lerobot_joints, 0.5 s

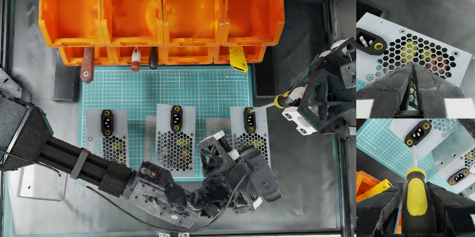R joints 13 -26 17 -4 84 -125, -47 -198 306, 1 26 -97, -74 65 17, 25. L joints -25 41 -33 49 61 -68, -136 -153 165, 43 -62 -65, -87 -48 -11, 0. Camera -161 1 806, 16 -2 -99, -2 -100 2
{"right_j1.pos": 12.5, "right_j2.pos": -26.1, "right_j3.pos": 16.8, "right_j4.pos": -3.8, "right_j5.pos": 84.1, "right_j6.pos": -124.6, "right_grip.pos": 45, "left_j1.pos": -24.8, "left_j2.pos": 41.5, "left_j3.pos": -32.9, "left_j4.pos": 49.0, "left_j5.pos": 60.9, "left_j6.pos": -67.9, "left_grip.pos": 0}

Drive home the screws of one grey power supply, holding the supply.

{"right_j1.pos": 11.8, "right_j2.pos": -26.1, "right_j3.pos": 18.0, "right_j4.pos": -3.0, "right_j5.pos": 83.8, "right_j6.pos": -125.4, "right_grip.pos": 0, "left_j1.pos": -24.8, "left_j2.pos": 41.6, "left_j3.pos": -33.2, "left_j4.pos": 48.2, "left_j5.pos": 61.6, "left_j6.pos": -67.6, "left_grip.pos": 0}
